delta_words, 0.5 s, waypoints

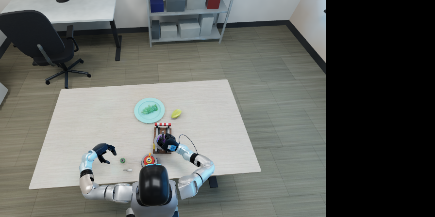R 1 1070 502, -31 76 57, -95 -29 -13, 52, tips -57 52 113, -55 113 120, -62 49 36. L -325 1074 369, 50 81 -32, 50 3 86, 45, tips 4 53 125, 4 108 132, 42 42 54. Camera 1215, -1 83 56, 100 1 0

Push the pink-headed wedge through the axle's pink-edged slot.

R left 6 up 2 near 2 tipaway 1 close 47m500500500 L right 1 up 2 away 1 tipaway 1 open 5t500501500i500499500m500500500
